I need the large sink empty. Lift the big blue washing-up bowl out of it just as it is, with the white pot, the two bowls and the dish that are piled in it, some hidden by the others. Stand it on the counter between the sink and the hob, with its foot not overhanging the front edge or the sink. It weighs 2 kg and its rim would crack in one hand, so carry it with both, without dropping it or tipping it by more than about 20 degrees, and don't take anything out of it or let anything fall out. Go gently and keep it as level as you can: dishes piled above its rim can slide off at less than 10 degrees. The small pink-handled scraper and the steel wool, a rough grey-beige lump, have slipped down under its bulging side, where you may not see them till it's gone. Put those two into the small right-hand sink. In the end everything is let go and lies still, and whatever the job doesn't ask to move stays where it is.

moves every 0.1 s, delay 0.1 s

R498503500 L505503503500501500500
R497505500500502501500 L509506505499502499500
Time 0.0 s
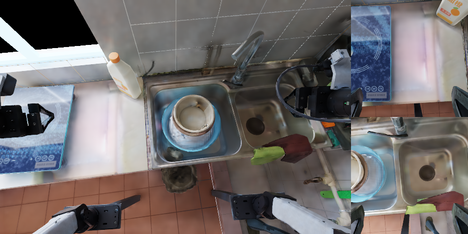C568 R584600303495589546600504504098 L406602290496588547600500508098

R494512499499504502490 L519514511498505499486
R490515498500505502490 L527520517498506498486
R490512498501505502494 L526520518498506498493
R489511497503507502488 L526520520498505498487
R489512498504509502488 L526520522499504499487
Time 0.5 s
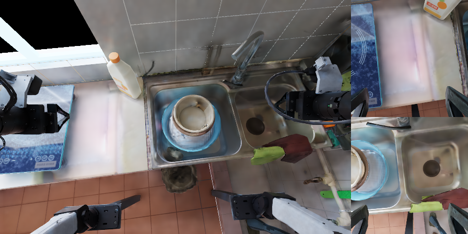C568 R580608303493591542600507501084 L416608294503590543600498498079

R486518498503510503494 L530523523498506498493
R492510500503509502500 L520517517499503499500
R492511501503510502489 L520516518499503499489
R491513501504511503489 L524517519499504499489
R487520498503511503493 L531523521498506498493
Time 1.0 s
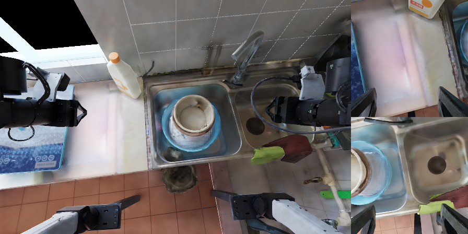C568 R575616302494591541599509494067 L426615301509591540599495489062

R492512499503510502500 L522519516498503499500
R492511501504510502490 L522519516499503498490
R491513502504511503490 L525518518499504498490
R488520499503511504494 L532524521498507498494
R492512500503509503500 L524521516498505498500
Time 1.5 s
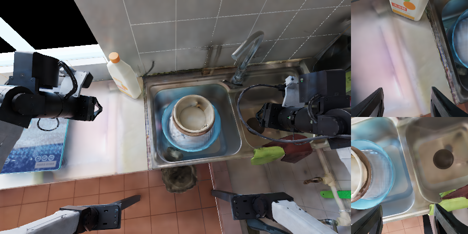C568 R570626300494592539598512485057 L436624307513592536598494481052

R492512502504510503491 L524520516498504498492
R491513502504511503491 L527519516499505497492
R488521500503511503495 L535524520498507497495
R492513500503509502500 L527519516498505497500
R493512502504510502493 L527518516499505496492
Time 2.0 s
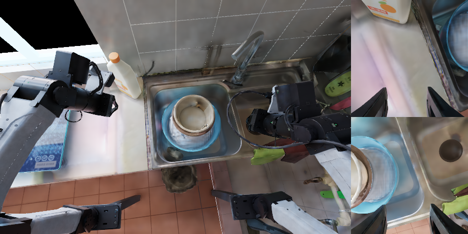C568 R565635299495593538596515476048 L445634313516594530596493474044

R492514503504511503493 L530516518499506495493
R489521500503511503500 L537520521499508495500
R492514500503509502500 L530514517499506495500
R492514502503510502494 L530511518500506495494
R492516503503510503494 L532509520501507495494
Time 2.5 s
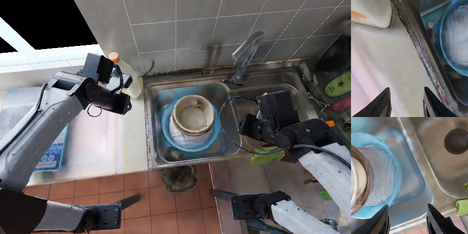C568 R561642299495592539593518469039 L453643318519595525594489468034

R489524501502511503500 L539515524500509495500
R493519501501509502500 L531513517500507495500
R492519503501509502495 L530514516499507495500
R492522503501510502495 L531513517500508495500
R489529501500510502500 L538518522499510495500
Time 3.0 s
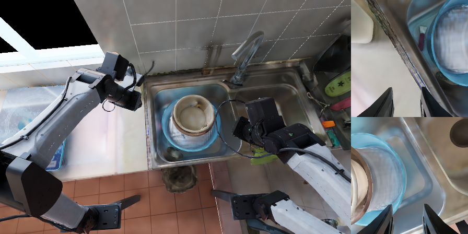C568 R556650299495592539590522461032 L462650325524595522591486462031

R493522500500509501500 L532515515499509496500
R494520502501509502500 L531516514499509496494
R493520503502509502500 L532515514499509496494
R491525501501509502500 L536518519499510495500
R494520501500508501500 L530517513499509496500
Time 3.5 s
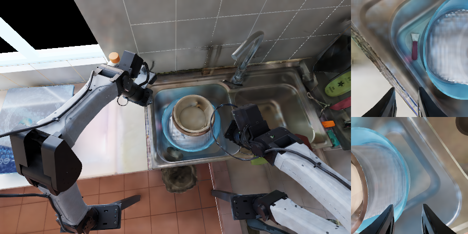C568 R552659298495593537586523454032 L472658332528594518587483455026

R496515502501507501500 L527516509498508496500
R497511503502507500500 L523511508498507497500
R498513500501506500500 L524509510499507496500
R499512499500505499500 L522511504498507497500
R501511499500505499500 L518511499497506498500
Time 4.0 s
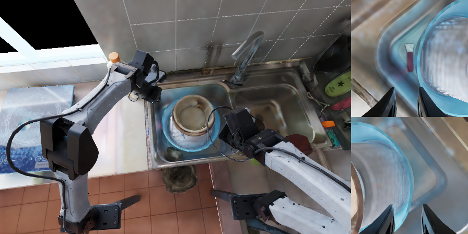C568 R550664298494592538583526450032 L479664337531594516584481450026

R500509499500504499500 L516509499497506498500
R501508498500503498500 L513505499497505498500
R502507498499503498500 L512505499497505498500
R503508498499503498500 L512506497496505499500
R503508497499503498500 L513509496496505499500
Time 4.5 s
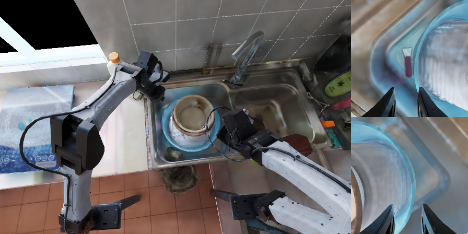C568 R549666299494592538581527448032 L482666340532593515583480448026

R502509497499503498500 L513510495495505499500
R502508497499502498500 L511508493495504499500
R503507497499502498500 L509505493496504499500
R504505497500502497500 L507503492496503499500
R504505496500502497500 L507502492496503499500
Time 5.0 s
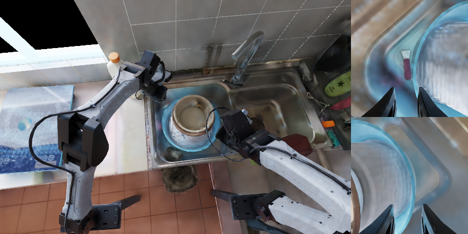C568 R548667299494592538581527447032 L483668340533594514582479447026

R504505496499502497500 L507502492497503499500
R504504497499502498500 L507502493497503499500
R504503497 L506503494497503499500
R503503497 L503503496498502499500
R503502498 L500502497
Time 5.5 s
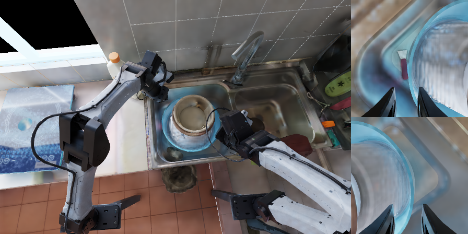C568 R549668298496592538580526446032 L486668339534593512580477445026

R501501499 L499501498
L499501499
L498501499
L498501499
L498501499
L498501499
L498502499
L498501499
hold
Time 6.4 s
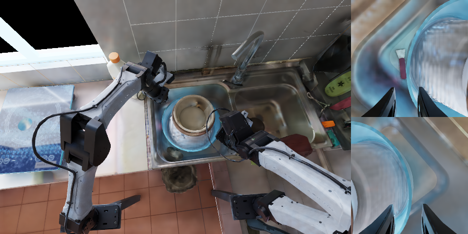C568 R549668298497592538580525446032 L486669339534593511580477445026

hold
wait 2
R499506499 L502504500
R499512500 L504510500
R497524501 L507522500
R494530504 L511529502
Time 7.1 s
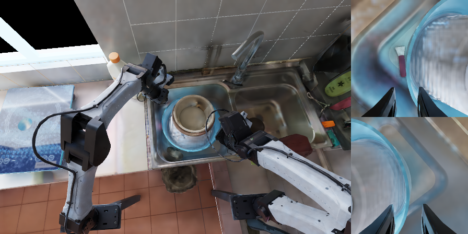C568 R550671297498593536581522445032 L485671337534594509580476445026

R492525507503500501500 L513528503
R491519511505500503500 L514529504
R491513514507501503500 L512527504
R492513513506501503500 L510524505
R493510511505501502500 L509519505
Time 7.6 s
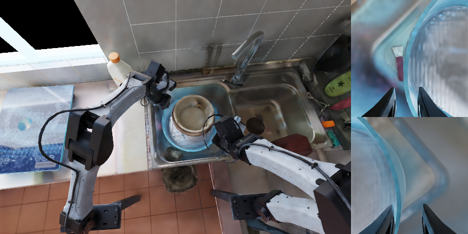C568 R548682297499594534581521446032 L487680336534594508579476444026

R494507510505501502494 L508517505
R494505509505501502494 L508516505
R495506508504501502495 L508516504
R496506507504501502500 L507516503
R496506507503501502494 L507517502501498500494
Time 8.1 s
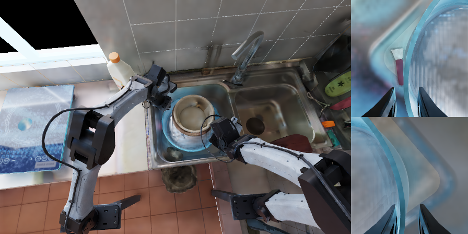C568 R547685298498594535581522446025 L488684336534593509579476444026

R496506507503500501495 L507517502501498500494
R496504507503500501500 L506514503
R496501506503500501500 L506512503
R497499506504501502500 L505509503
R497498506504501501500 L504509503
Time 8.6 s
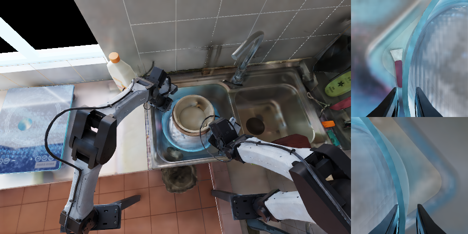C568 R546687298498593535581522446021 L489686336535593509579476444021

R498499505503501501500 L504509503
R498499504 L504509503
R499499504502500501494 L503508502500499501494
R500500502501500501494 L501506502500499501494
R500500501501500500495 L499502502500499501495
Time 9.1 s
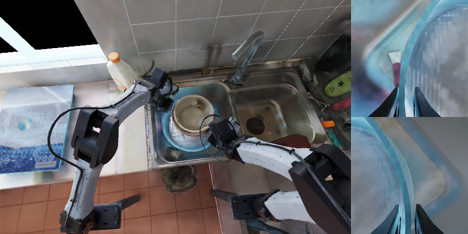C568 R545687300497592538580525446015 L490688336535593509580476445015

L499498504
L499498503
L500498503
L500498503
L500498503
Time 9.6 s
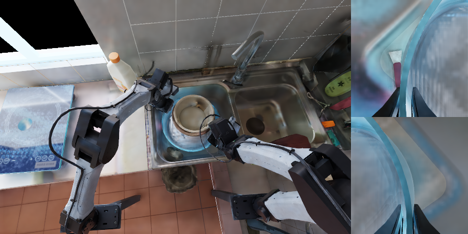C568 R545687300497592538580525446014 L490688336534593509580476445014

R501501499500500500495 L499498502501500500495
R501501499500500500495 L499499501501500500495
R500500500500500500494 L499499500500500500494
R499500501500500500495 L500499499500501499495
R499500501500500500495 L501499499500501499495
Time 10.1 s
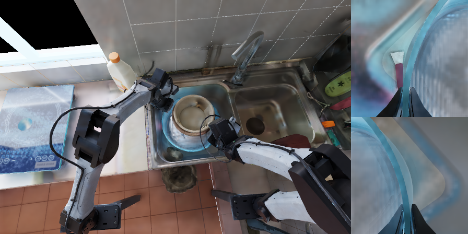C568 R546687300497592538580525446009 L490688337533594510581477445008

R499500501500500500495 L501499499500501499495
R499500501500499500504 L501499499500501499504
hold
hold
L501499499
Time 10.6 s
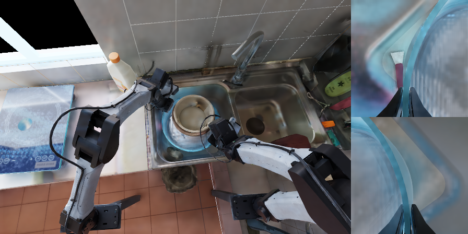C568 R546687300498592538580525445009 L490688337533594510581477445008

L501499499
hold
L501499499
L501499499
L501499499
L501499499
L501499499
L502499499
L502499499
R498497504501499501500 L503495501501501499500
R497495506502500501500 L504491504502501498500
R496490509503500502500 L506485505503501497500
R495486511504500502500 L507479507504501496500
R495477510504500502500 L507470507504501496500
R495468510504499502500 L506461507504501496500
R495454510504500502500 L506447506504501496500
R495440511506500503500 L507433506504501496500
R494429514508500503500 L506419510505500496500
R493436520511500504500 L506420517509500495500
R491446525513501504500 L505425523512499494500
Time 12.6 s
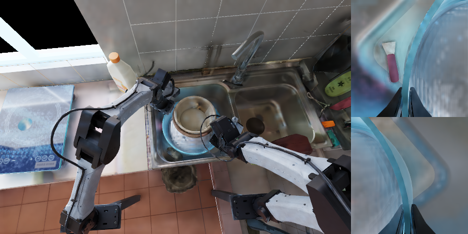C568 R547679296500595530581518444009 L491685332532595502580474445008

R491443526514500505500 L503420523513498494500
R490446526514500506500 L503422523513498495500
R490448526515500506500 L504422525514498494500
R490453527516500506500 L504426526514498494500
R489456527516500506500 L504430526515498494500
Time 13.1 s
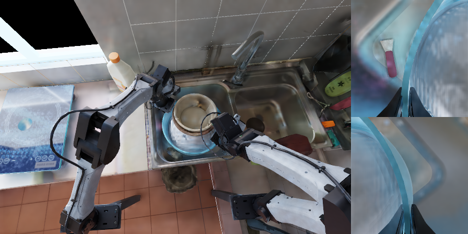C568 R547676295500596529581517444009 L491682331532595500580474445008

R490457527515500506500 L504430526515498493500
R490458527515500505500 L504432526515498493500
R490447525515500505500 L503421524514498494500
R490452523514500505500 L504427523514498494500
R492449518511500505500 L503427517511498495500
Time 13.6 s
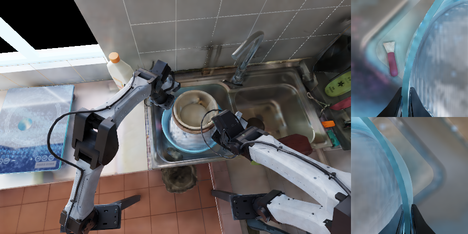C568 R547667298501594534581520444009 L491672335532595505580476445008

R493451511507499505500 L502434508508498496500
R494449505504498505500 L502437501504498496500
R495448501503496504500 L501436495504496496500
R496447499503494504500 L499435490503494497500
R497447497502491504500 L496436484503492497500
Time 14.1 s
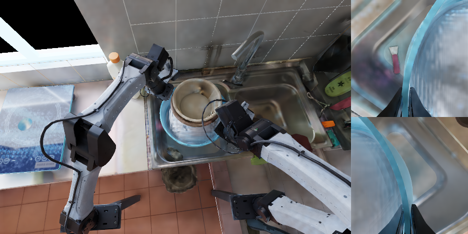C568 R546652300500593536582521446009 L490657335532594508581477446008

R498447497502489504500 L495435480503490498500
R499452497502488504500 L495440479504489498500
R500458495502488504500 L495447479504489498500
R500470495501491503500 L498460483503491498500
R500478494500493503500 L501470487502493498500
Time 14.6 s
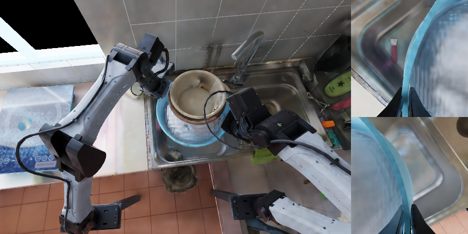C568 R546637299495593537587522456009 L486640328530595511587478455008

R500486496500495503500 L504478493503496497500
R500489498501496503500 L505481496503497497500
R499489499502497503500 L504481499504497497500
R498489500503497503500 L504481500505497497500
R498489500503497503500 L504480500505498497500
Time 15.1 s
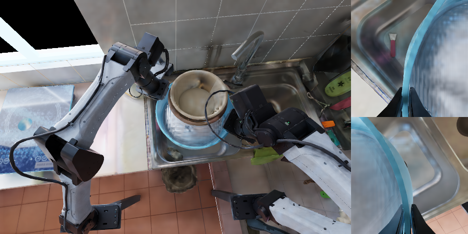C568 R546637298494594534587522456009 L486640326529595510588478457008

R499489500503497502500 L504480501505498497500
R498489500503497502500 L504481501505498497500
R497492501502498502500 L504485502505498497500
R497495501 L503489503504499497500
R497499501 L504495504503500497500
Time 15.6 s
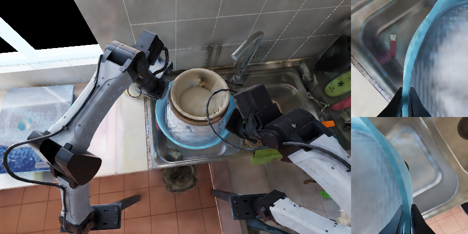C568 R547633298492592537588524459009 L486635325529595513589478459008

R498502500 L506500505502501497500
R498503499 L506501505502501498500
R498503500 L506501505502501498500
R498503500 L505501505502501498500
R498503500 L505501505502501498500
R498503500 L505500505502501498500
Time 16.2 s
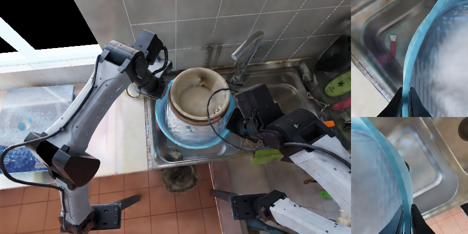C568 R547633298493592537588523459009 L486635325530595513589478459008

R497503500 L504499504
R497503500 L503499504
R497502500 L503499504
R497502500 L503499504
R497502500 L503499503
R497502500 L502500503
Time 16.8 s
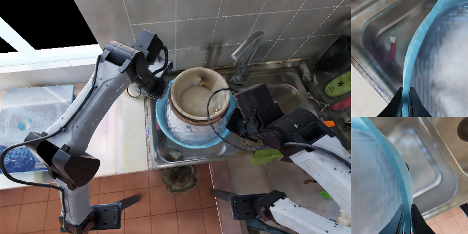C568 R547633298493592538588523459009 L486635326530594514588478458008

R497502500 L502500502
R498502500 L502500501
R498502500
R498502500
R498502500
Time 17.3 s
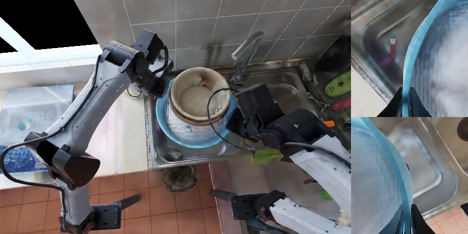C568 R547633298493592538588524459009 L487635326531594515588478457008

R498502500
R498502500
R495502499 L497501498
R493502499499499501500 L494501497
R485501498500497501500 L484500492499497500500
R476500498500495501500 L474497488499495500500
R466498497501494501500 L461493483500494500500
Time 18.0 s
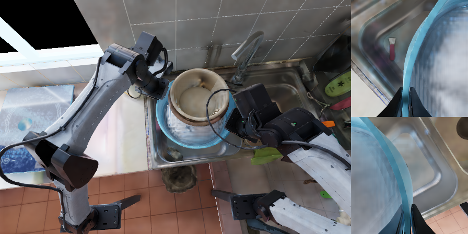C568 R545635297493593535588522459009 L485638325531594514588477459008

R461495498502493501500 L455491482500493500500
R466492501503494501500 L461489486502494499500
R467490503504494500500 L462488488502493499500
R467490503504494499500 L463489488503494498500
R467491502504495499500 L463493488502494499500
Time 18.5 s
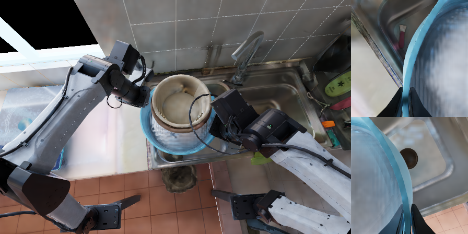C568 R532636295488594532591523467008 L469637318529594516591478466008

R464491502504495499500 L460494487501494499500
R464491502504495499500 L460495487500494498500
R466491503505496498500 L462496488500494498500
R465491503505496498500 L462496487500494498500
R465491503505496498500 L461497487500494497500
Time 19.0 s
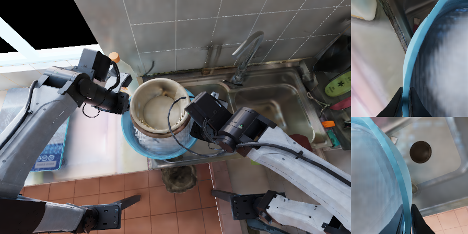C568 R517636294485594531594524474008 L453636312527594520594479473008

R468491503504496498500 L465498487499494497500
R466492503504496498500 L464499487499494497500
R466492502504496497500 L463500486498494497500
R468492502504496497500 L466501486498495496500
R467492501504496497500 L465502485497495496500
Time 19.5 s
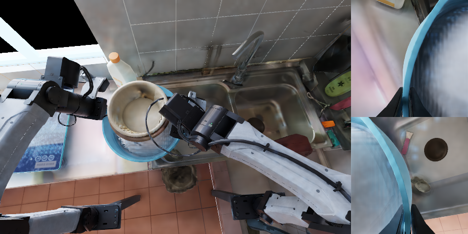C568 R502636295482593531595524482008 L436635307525594525596480480008

R467493500503496497500 L465502484496495496500
R470492499503496497500 L469503485496495495500
R468493498503496496500 L468504483495495495500
R468493497503496496500 L467505481494494495500
R471493497503496496500 L470505481493495494500
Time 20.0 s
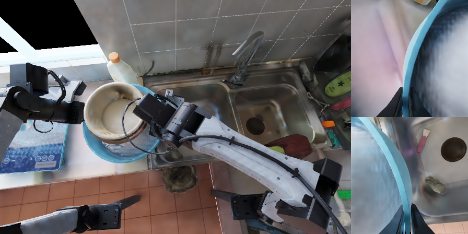C568 R486636296480593530596525488008 L420635305523593529597481485008

R469494496503495496500 L469506479493494494500
R469494496502495496500 L469507478492494493500
R474494495502496495500 L474507478492495493500
R475497495502496495500 L475510478492495492500
R479499495502496495500 L479513478491495492500
